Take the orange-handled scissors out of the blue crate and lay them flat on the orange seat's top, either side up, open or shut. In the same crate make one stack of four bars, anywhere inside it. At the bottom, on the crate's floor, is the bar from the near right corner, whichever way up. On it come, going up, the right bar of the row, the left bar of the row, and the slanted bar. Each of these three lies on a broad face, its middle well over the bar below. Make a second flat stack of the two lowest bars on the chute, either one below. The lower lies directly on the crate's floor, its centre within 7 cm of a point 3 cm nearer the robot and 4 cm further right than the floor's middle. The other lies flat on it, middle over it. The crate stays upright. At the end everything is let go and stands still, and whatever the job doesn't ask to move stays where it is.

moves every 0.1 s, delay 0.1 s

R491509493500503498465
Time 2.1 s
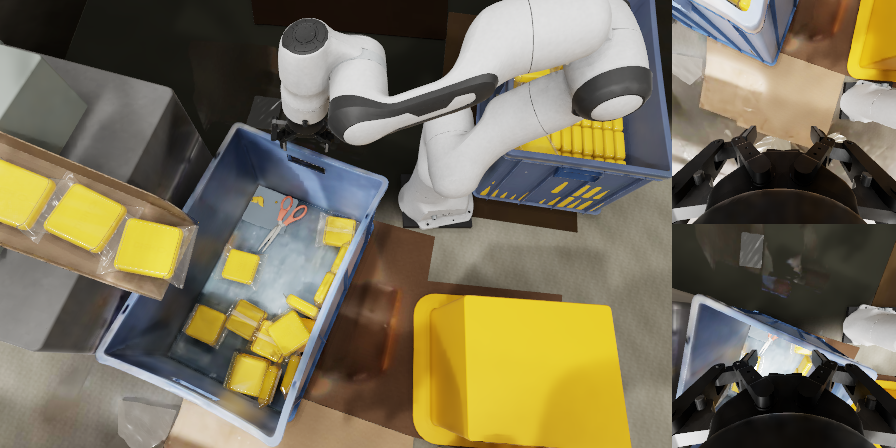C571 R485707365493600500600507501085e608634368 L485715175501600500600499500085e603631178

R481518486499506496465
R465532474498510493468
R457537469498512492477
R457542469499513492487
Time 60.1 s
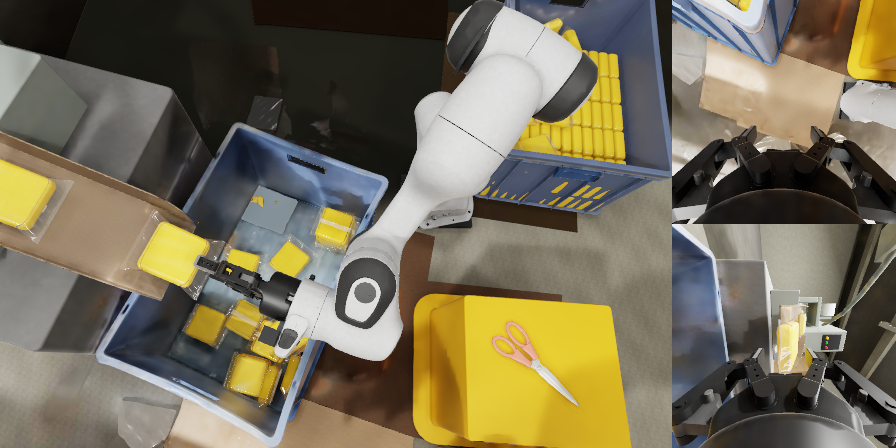C571 R446669288407489535511401497065e568624354 L485715175501600500600499500085e603631178

R487497502506500516500
R491495501503500511500
R494495500502500507500
R497497499501500503460
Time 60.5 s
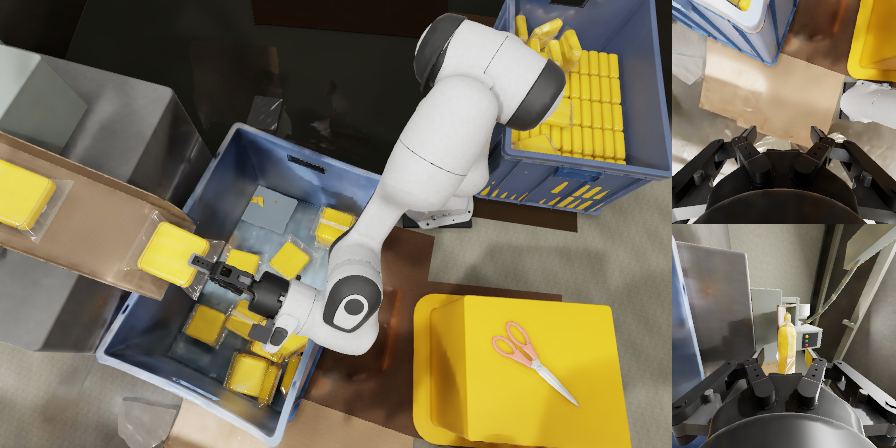C571 R442668289411468534530405490065e558625351 L485715175501600500600499500085e603631178

R499496499500500502460
R499497499500500501460
R499497499500500500460
R499498499500500500460
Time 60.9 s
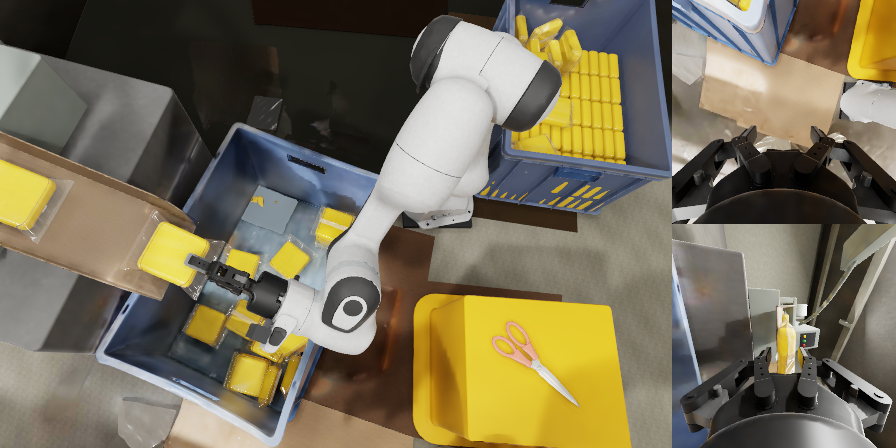C571 R442668289412466533532406489038e557625350 L485715175501600500600499500085e603631178

R499498499500500500466
R498500500500500500475
R498500500500501500475
R499500500500500500475
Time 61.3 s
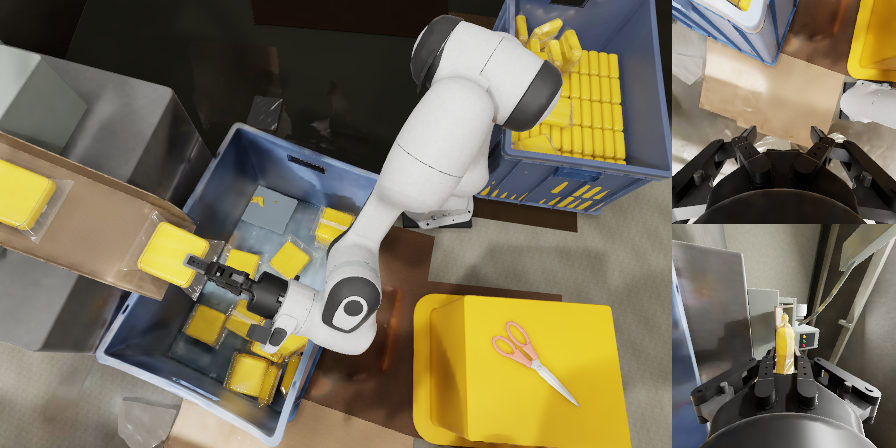C571 R441667289412466533532406489025e557625350 L485715175501600500600499500085e603631178

hold
hold
hold
R511501496499500497490
R522501493498500495490
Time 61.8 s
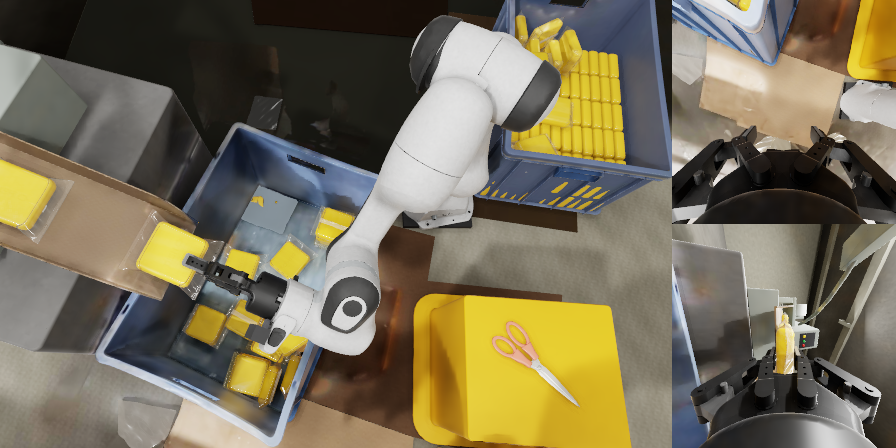C571 R442667289412467534532406490025e559625351 L485715175501600500600499500085e603631178

R540504488496501491490
R550505487495502491490
R539519499492511492490
R524533512489519494490
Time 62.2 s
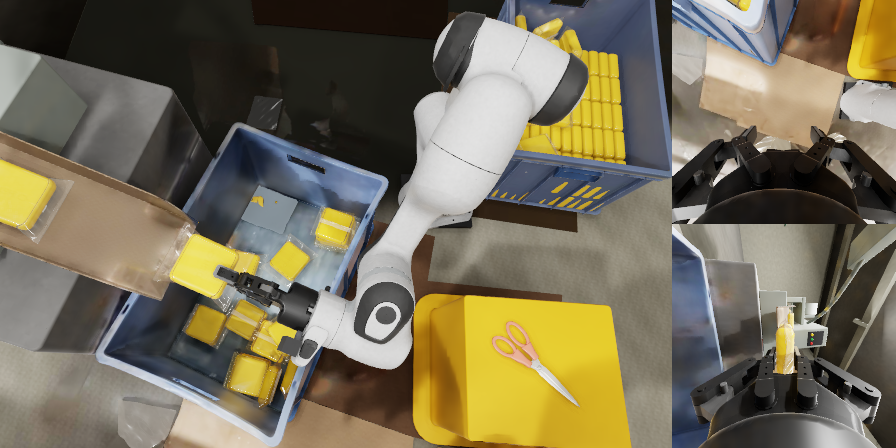C571 R457671285409480537520402495026e563625351 L485715175501600500600499500085e603631178

R508544519488524496490
R504541515488522497490
R508532514488522497490
R509530512488522497490
